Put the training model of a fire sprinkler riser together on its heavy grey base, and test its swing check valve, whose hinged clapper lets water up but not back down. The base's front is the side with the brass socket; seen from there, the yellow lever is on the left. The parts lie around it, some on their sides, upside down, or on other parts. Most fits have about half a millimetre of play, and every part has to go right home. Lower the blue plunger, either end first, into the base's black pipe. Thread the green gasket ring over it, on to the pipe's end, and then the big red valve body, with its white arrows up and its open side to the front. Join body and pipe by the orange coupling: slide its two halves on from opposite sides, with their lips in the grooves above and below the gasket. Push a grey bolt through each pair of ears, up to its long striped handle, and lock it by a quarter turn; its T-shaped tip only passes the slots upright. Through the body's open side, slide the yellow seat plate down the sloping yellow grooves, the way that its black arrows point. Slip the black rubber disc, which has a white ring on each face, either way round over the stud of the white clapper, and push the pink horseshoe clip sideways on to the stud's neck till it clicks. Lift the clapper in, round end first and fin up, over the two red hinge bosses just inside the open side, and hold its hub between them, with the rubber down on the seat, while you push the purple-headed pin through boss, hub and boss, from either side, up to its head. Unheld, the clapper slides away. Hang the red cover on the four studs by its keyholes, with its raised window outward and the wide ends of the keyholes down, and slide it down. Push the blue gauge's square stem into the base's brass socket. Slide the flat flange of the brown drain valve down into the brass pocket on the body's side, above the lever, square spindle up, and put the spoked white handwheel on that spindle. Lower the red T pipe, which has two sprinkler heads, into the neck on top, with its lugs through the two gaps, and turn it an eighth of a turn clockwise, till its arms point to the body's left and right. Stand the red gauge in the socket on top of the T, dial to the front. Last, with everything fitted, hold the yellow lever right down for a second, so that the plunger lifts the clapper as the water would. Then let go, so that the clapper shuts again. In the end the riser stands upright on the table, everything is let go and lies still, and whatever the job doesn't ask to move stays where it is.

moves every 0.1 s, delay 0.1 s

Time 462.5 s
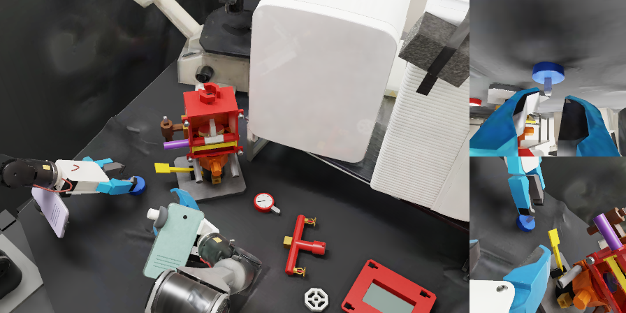C551 R461756419444538574536431563076 L437767447554571545434503575031

L502497505502490501500
L504499507502494500500
L505504508502497500500
L506507506
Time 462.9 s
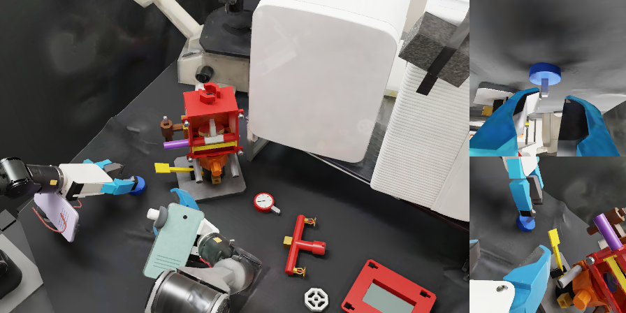C551 R461756419444538574536431563076 L437768449548572551427501568031

L507507505
L507507504
L507508503
L506508503
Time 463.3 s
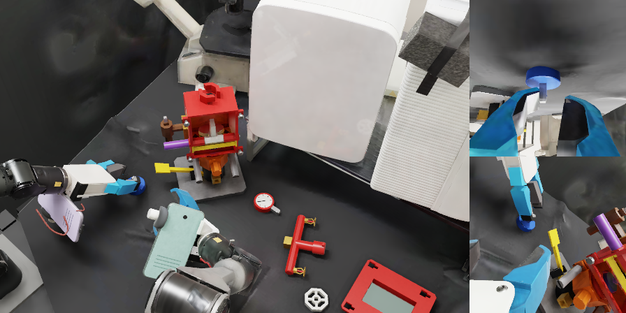C551 R461756419444538574536431563076 L438770450548572551426501567031

L505507503
L504504502
L504502501
L503501500
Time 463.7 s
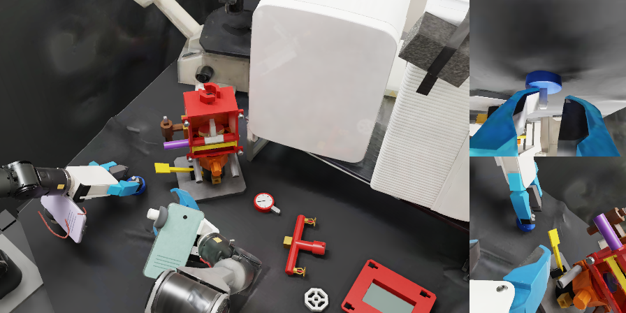C551 R461756419444538574536431563076 L439772451548571551426501567031

L503501500
L502501501
L503500500
L502500500
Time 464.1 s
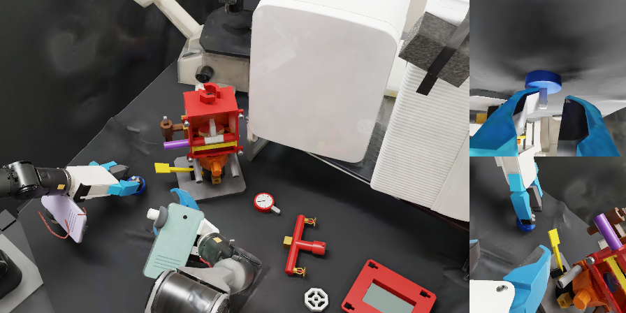C551 R461756419444538574536431563076 L439772451548571551426501568031

hold
hold
hold
hold
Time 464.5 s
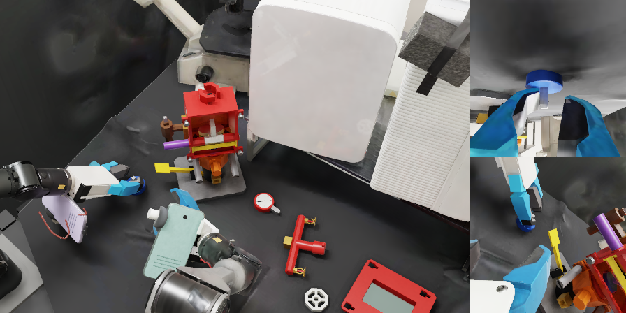C551 R461756419444538574536431563076 L440772451548571551427501568031

L500501501500500500494
L501502501500500500494
L501501501500500500472
L500500500500500500474
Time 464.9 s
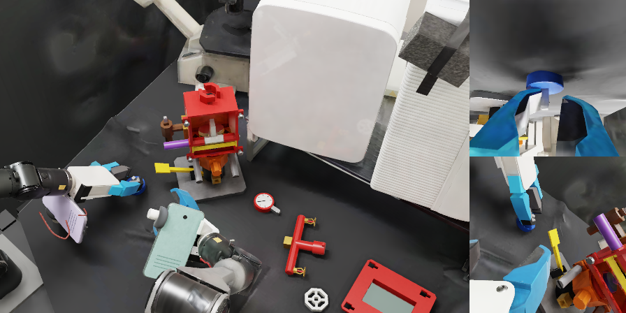C551 R461756419444538574536431563076 L440773451548571551427500569018

L500500500499499499490
L500500500499499499494
L500500500499499499494
L500500500500500499494
L500484499
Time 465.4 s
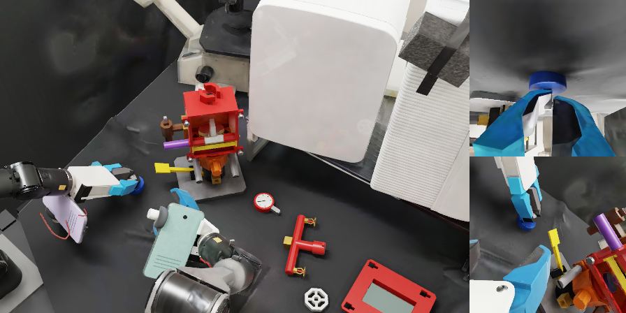C551 R461756419444538574536431563076 L440773451548571551428500569007

L499469499
L499463498493497497494
L502461498488494493494
L504471494483493490494
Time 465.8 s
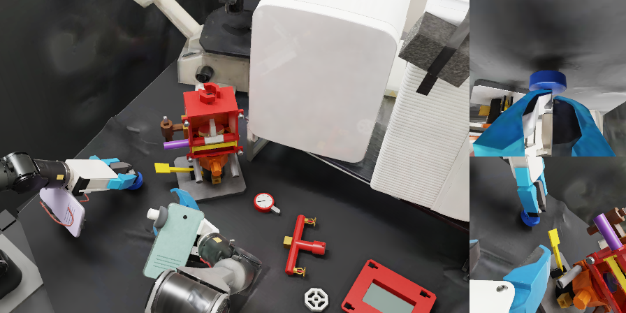C551 R461756419444538574536431563076 L440766451548573549426503568007

L505480491480492488494
L506486489479492488494
L507490489479492488494
L508494489479492488494
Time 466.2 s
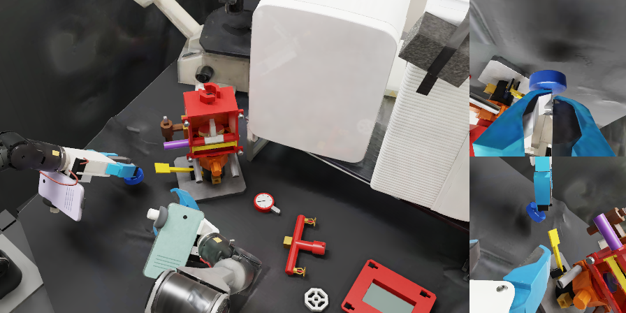C551 R461756419444538574536431563076 L441760449553577536421529555007

L508496489479492488494
L509496488479493488494
L509495488479493488494
L510495488479493488494
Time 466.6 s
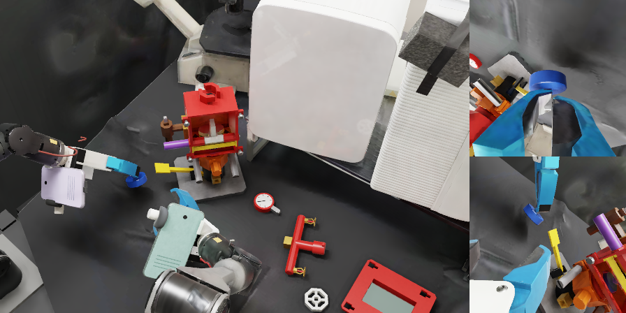C551 R461756419444538574536431563076 L443760446559577523421549536007

L511496487479493488494
L511496487479493488494
L511496486478493487494
L511496486478493487494
